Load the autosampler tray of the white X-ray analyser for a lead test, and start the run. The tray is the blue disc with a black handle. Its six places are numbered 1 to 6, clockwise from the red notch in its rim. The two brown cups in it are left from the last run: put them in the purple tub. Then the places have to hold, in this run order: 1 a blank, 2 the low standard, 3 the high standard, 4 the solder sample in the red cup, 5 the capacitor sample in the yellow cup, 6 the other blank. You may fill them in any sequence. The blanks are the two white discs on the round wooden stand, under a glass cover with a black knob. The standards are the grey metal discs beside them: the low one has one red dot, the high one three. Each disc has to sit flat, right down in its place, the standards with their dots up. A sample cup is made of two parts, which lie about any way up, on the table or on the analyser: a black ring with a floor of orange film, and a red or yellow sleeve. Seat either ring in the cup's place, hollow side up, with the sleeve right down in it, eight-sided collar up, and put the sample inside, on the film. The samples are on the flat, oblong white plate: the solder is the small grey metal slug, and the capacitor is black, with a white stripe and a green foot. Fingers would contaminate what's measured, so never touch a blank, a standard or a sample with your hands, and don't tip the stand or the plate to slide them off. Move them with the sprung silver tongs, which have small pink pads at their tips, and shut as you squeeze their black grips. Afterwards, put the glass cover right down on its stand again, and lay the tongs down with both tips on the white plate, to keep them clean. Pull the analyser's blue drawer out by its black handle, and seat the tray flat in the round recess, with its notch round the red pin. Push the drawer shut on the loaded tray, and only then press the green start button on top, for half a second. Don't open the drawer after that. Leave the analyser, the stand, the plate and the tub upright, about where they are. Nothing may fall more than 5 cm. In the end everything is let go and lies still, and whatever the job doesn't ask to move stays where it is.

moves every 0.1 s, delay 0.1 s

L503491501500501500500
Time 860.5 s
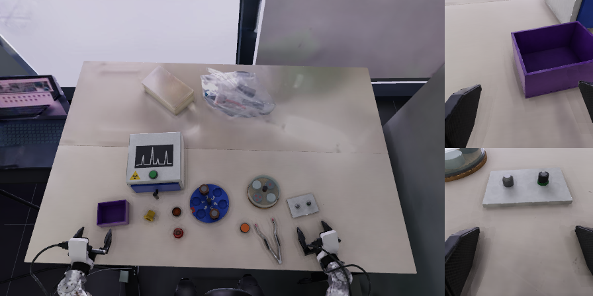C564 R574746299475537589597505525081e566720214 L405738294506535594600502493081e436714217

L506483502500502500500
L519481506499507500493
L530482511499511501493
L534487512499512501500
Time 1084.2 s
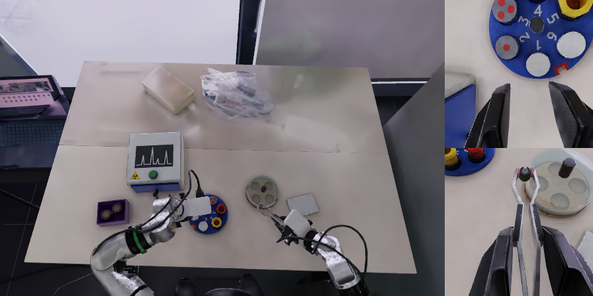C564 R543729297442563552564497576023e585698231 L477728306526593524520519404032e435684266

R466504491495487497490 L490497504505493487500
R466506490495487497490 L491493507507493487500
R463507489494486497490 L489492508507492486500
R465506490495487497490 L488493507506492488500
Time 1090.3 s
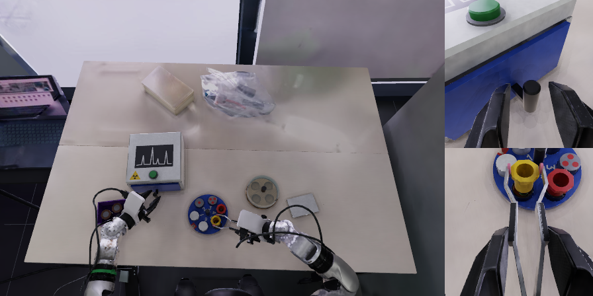C564 R514731293432570522532501595030e577702254 L449734321552537577583500444032e428704239

R517487502507506515500 L502502500
R529490505508511514500
R525492507507509508500
R525493508507509506500 L500501500500499500469
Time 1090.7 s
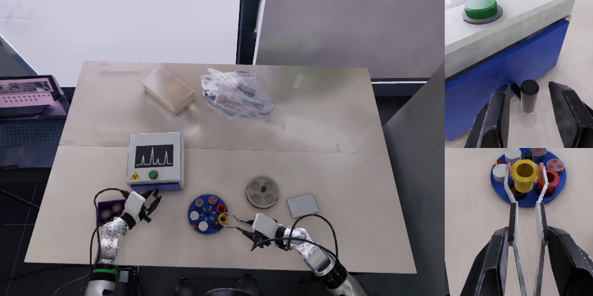C564 R520729293424557531540503592030e582703242 L449735321553537577582499443032e428705239

R532498508506512504500 L500501500500499500469
R536503505504513503500 L500500500500500500483
R537500508506513502500 L500500500500500500487
R539501508505514502500 L500500500500500500487
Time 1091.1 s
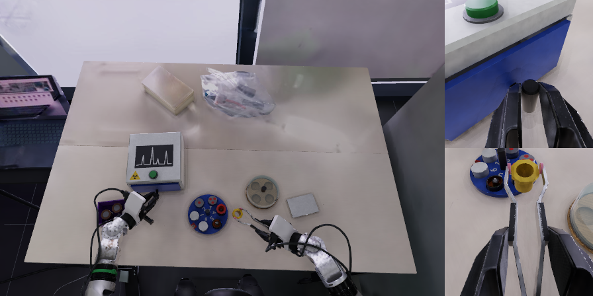C564 R532730294427551546554501584030e583703230 L449735321552537577583499444014e428705239

R538503506504513502500 L500500500500500500487
R538503506504513502500
R540504505504514502500
R539504505504514502500
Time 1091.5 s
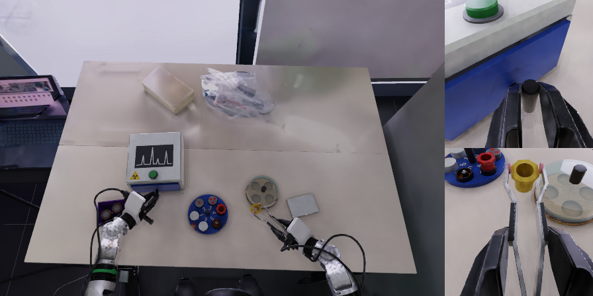C564 R544731296434547558566500575030e583703223 L449735321552537577583499444014e428705239

R539504504504514502500
R541505504503514502500
R539506503502513502500
R540507503502514502500
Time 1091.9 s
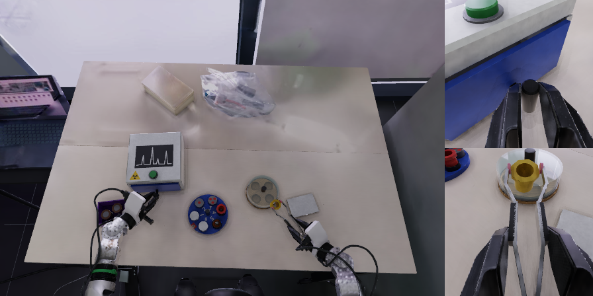C564 R557733297444543571578500562030e581705217 L449735321552537577583499444014e428705239

R538508501501513502500
R535508500501512501500
R527506499500509500500
R519510498498507499500
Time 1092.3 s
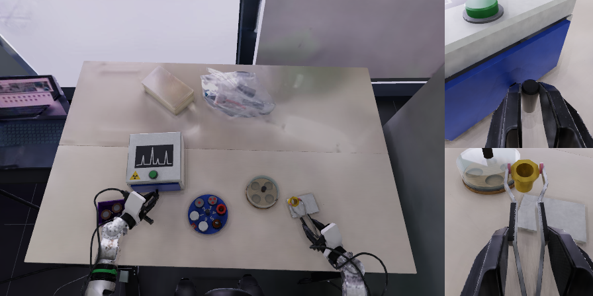C564 R569735298454540580587501549030e580707216 L449735321552537577583499444014e428705239

R514513498497505499500
R511514498497504499500
R508513498497502499500
R507511497497502499500
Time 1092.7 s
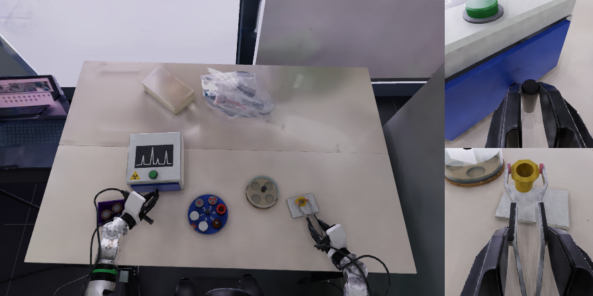C564 R574739299460541582590501544030e579708216 L449735321552537577583499444014e428705239

R506510497497502499500
R505510497497501499500
R505510498497501499500
R504509497497501499500
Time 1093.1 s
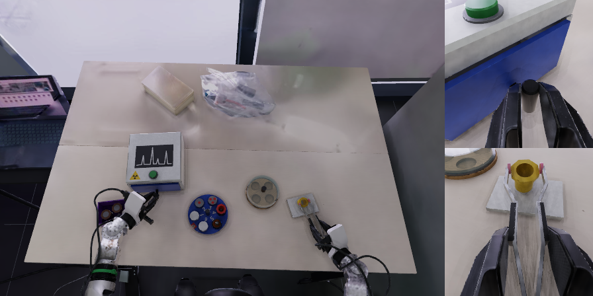C564 R576741299462543582591501542030e579708217 L449735321552537577583499444014e428705239

R502507496
R501506496
R501506496
R501506496
R501505495
R501505496
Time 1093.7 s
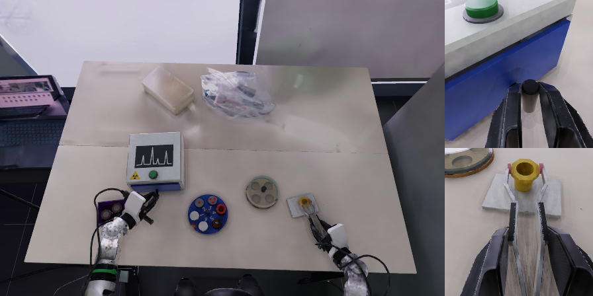C564 R577742299462543582591501541030e579708218 L449735321552537577583499444014e428705239

R501504497
R500502498
hold
hold
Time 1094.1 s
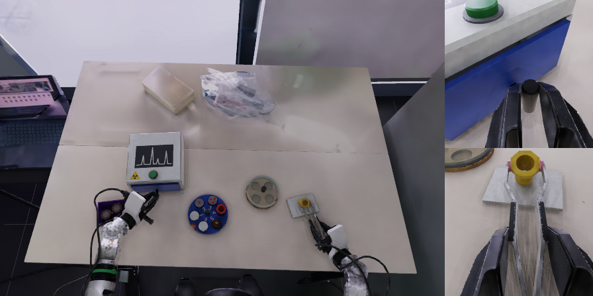C564 R577743298463545581591502541030e579708217 L449735321552537577583499444014e428705239

R500498501
R500498501
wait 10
R500503500498500499500 L501500490
R500507499496500498500 L502500480
R500512498494501497500 L503501470
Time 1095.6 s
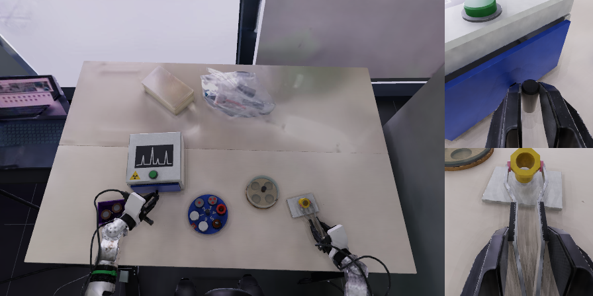C564 R577743298463546581591501541030e579708217 L449735319552536577583500444014e428704237

R499515497492501497500 L503500465
R499514496493500498500 L504500463
R500511495494500499500 L504500463
R500509495496501500490 L504500463
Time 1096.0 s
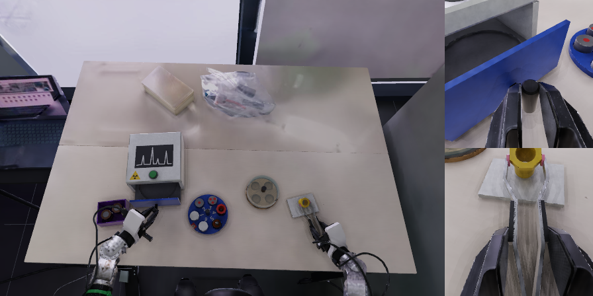C564 R577745298464550579591500541030e580707218 L450735307552536577583500444014e426701226

R500508495497501500504 L504500463
R500508495497501500500 L504500465
R500508495497501500500 L503500470
R500508496497501500500 L502500476
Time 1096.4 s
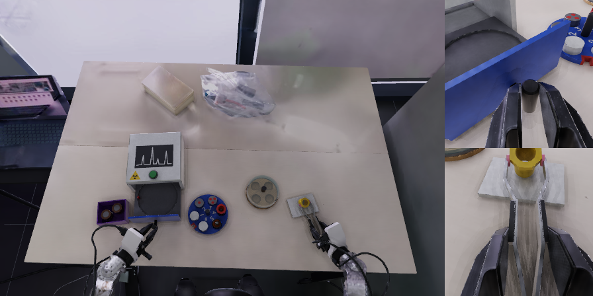C564 R577745298464551579591500541030e580707218 L451735294552536577583500444014e426697215

R500507496497500500500 L501500485
R500506497 L501500487
R500506496 L501501487
R500506496 L501501487
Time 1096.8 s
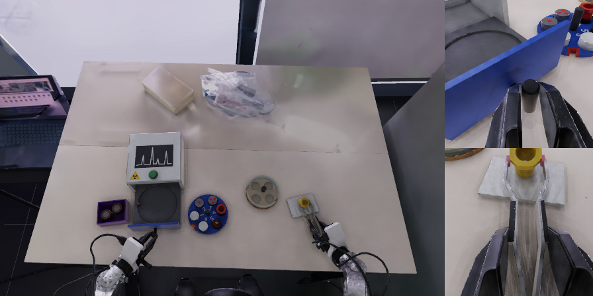C564 R577745298465551579591499542030e580707218 L451735288552536578583500444014e427695210

R500506497 L501501488
R500505497 L501501489
R500506496 L501501489
R500505496 L501501489
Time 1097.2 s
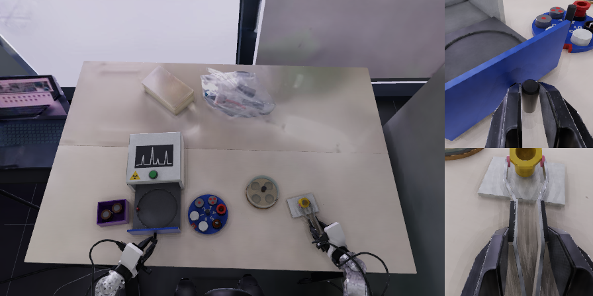C564 R577745299465551578591499542030e580707218 L451735285552536578583500444014e428694208

R500505497 L501501490
R500505497 L501501493
R500505497 L501501495
R500505497 L501501495
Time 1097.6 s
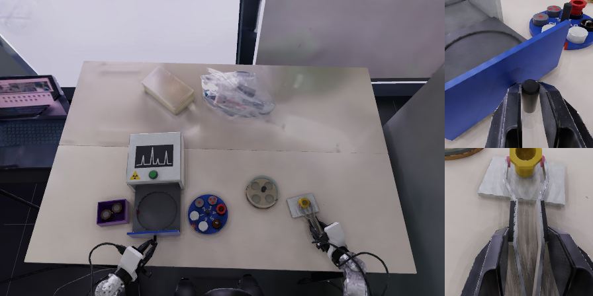C564 R577745299465551578591499542030e580707218 L451735283552536578583500444014e429693206

R500505497 L501501495
R500505496 L501501496
R500505496 L501501496
R500505497 L501501496
R500505497 L501501496
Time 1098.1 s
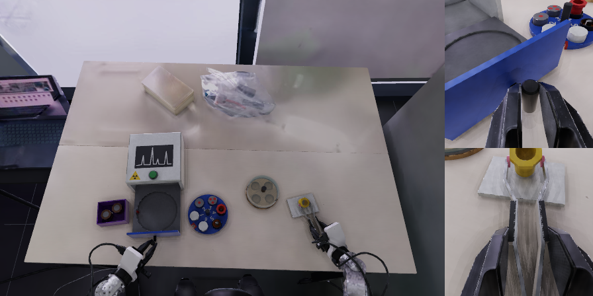C564 R577745299465551578591499542030e580707218 L451735283552536578583500445014e429693206

R500505497 L501501497
R500505497498501501526 L501501497
R500505497498501501526 L501501497
R501500500500500500514 L501501497
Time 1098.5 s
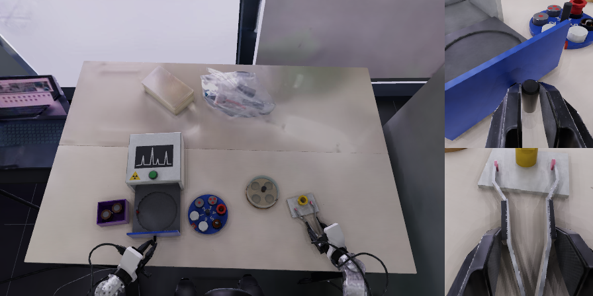C564 R577747297465553577591501541047e580707218 L451735283551536578583501445014e429693206

L501501497
L501501497
L501501497
L501501497
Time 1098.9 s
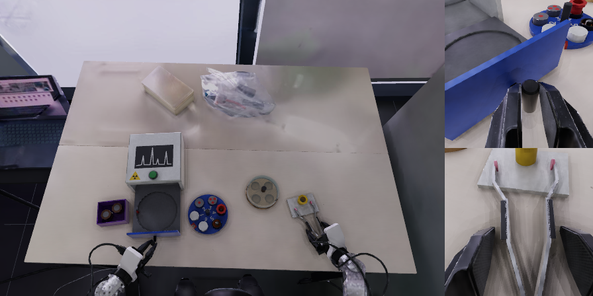C564 R577747297465553577591501541054e580707218 L451735283551536578583501445014e429693206

L501501497
L501501497
R500493499 L501501497
R501486498 L501501497
R497475507499501500500 L501501497
R493464518500500499500 L501501497
R488466528498499498489 L501501497
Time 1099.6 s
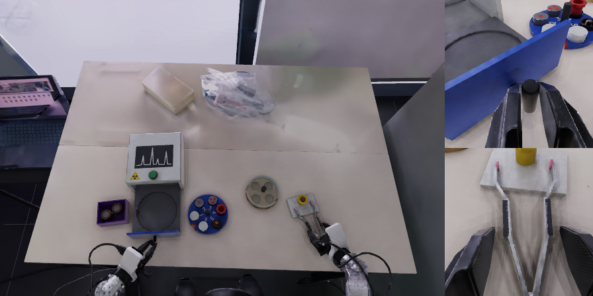C564 R577744297465557575591502541054e581705219 L451735283551536578583501445014e429693206

R486474529497500498489 L501501497
R487483525496500499494 L501501497
R490491515496500500500 L501501497
R492496514497500499500 L501501497
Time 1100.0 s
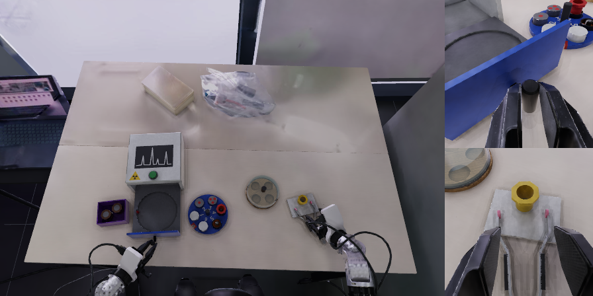C564 R573735306466561572591501542044e584701227 L451735283551536578583501445014e429693206

R494499514 L501501497
R494499514 L501501497
R496499512500500499500 L501501497
R496498512 L501501497
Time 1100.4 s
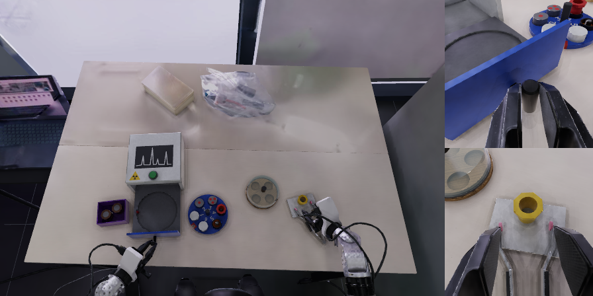C564 R571736310467563570591502541044e584701233 L451735283551536578583501445014e429693206

R496497511 L501501498
R496497511501500499500 L501501497
R496496511 L501501497
R497496510501500499500 L501501497
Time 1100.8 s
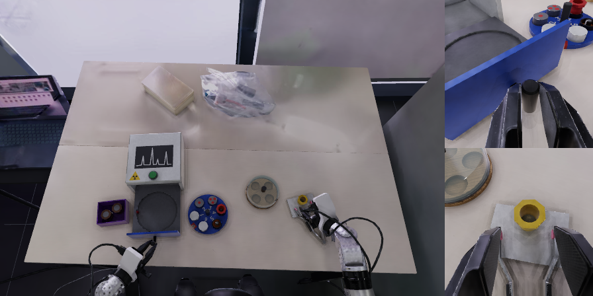C564 R570737313467565568591502542044e584701236 L451735283551536578583501445014e429693206

R498496507 L501501498
R498495506 L501501498
R498494505 L501501498
R498493506503499500500 L501501498
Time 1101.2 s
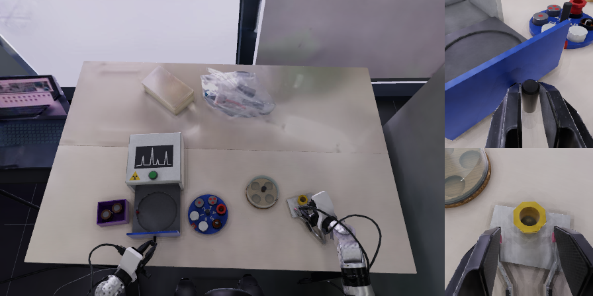C564 R570738314468567567591503541044e584701238 L451735283551536578583501445014e429693206

R499492506503499500500 L501501498
R499492506503499500500 L501501498
R499494504 L501501498
R499495503 L501501498
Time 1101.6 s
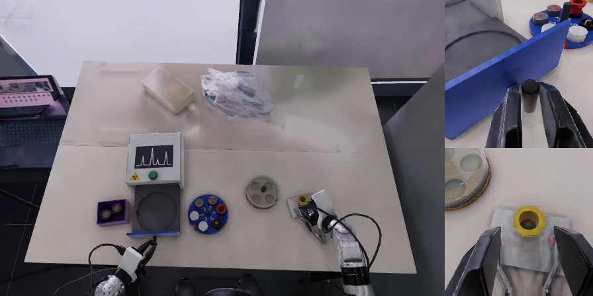C564 R569736315467566568591502542044e584701238 L451735283551536578583501445014e429693206

R500497502 L501501498
R500498501 L501501498
L501501498
L501501498
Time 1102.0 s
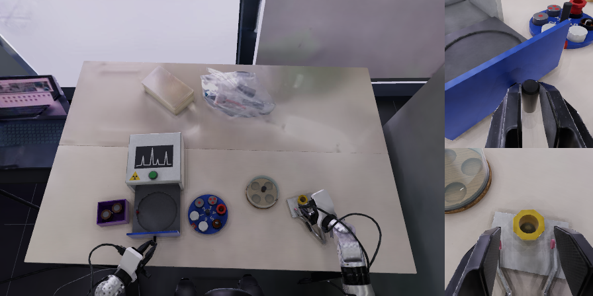C564 R569736315467565568591502542044e584701238 L451735283551536578583501445014e429693206

L501501498
R499504504 L501501498
R498508506 L501501498
R498511507 L501501498
R498513503 L501501498
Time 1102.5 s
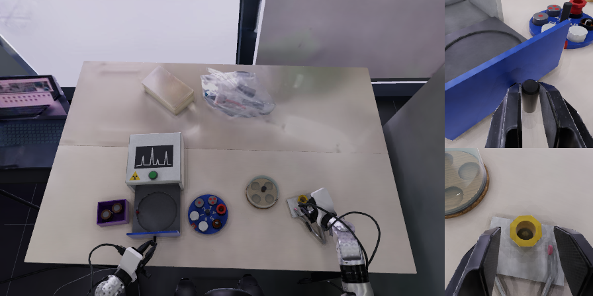C564 R569736317467564569591501542044e583702239 L451735283551536578583501445014e429693206

R498511503 L501501498
R497511502 L501501498
R496510503500499500500 L501501498
R496510503 L501501498
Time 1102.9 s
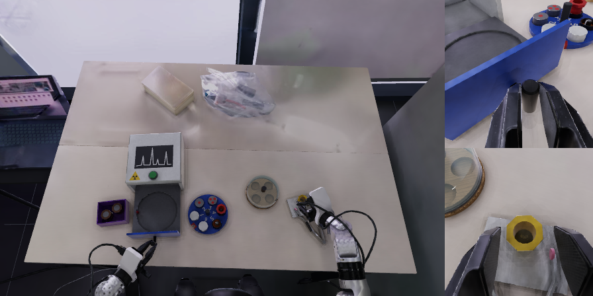C564 R569740318468565569591501542044e582703241 L451735283551536578583501445014e429693206

R497507502 L501501498
R498505500 L501501498
R498503499 L501501498
R497503499499499501460 L501501498
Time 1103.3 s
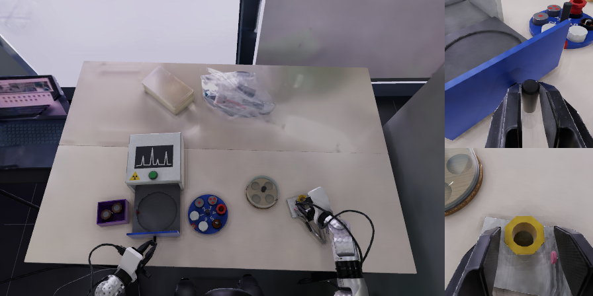C564 R569741319468564569591500542044e581704241 L451735283551536578583501445014e429693206

R497503499499499501460 L501501498
R497503499499499501470 L501501498
R498503499499500500470 L501501498
R499502499499500500470 L501501498
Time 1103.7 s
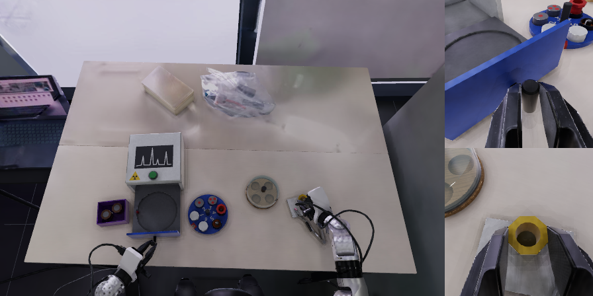C564 R568741319467564569590501543030e581704242 L451735283551536578583501445014e429693206

R499502499 L501501498
R499502499 L501501498
R499502499 L501501498
R499502499 L501501498
R500502499 L501501498
R500502499 L501501498
R500502499 L501501498
R500502499 L501501498
R500502499 L501501498
R500492499500500501490 L501501498
R500483499501500501490 L501501498
R499471499507500504490 L501501498
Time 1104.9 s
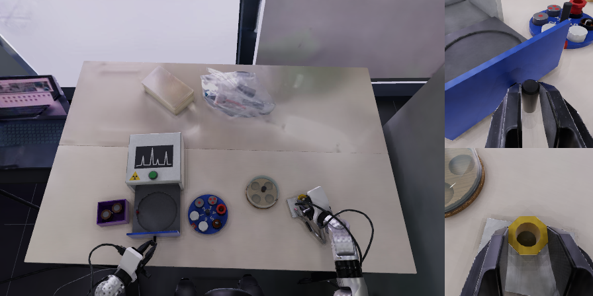C564 R568741318467565568590501543030e581704241 L451735283551536578583501445014e429693206

R499459503516500507490 L501501498
R485461502516498506490 L501501498
R472467500513496503490 L501501498
R463474497510494502490 L501501498
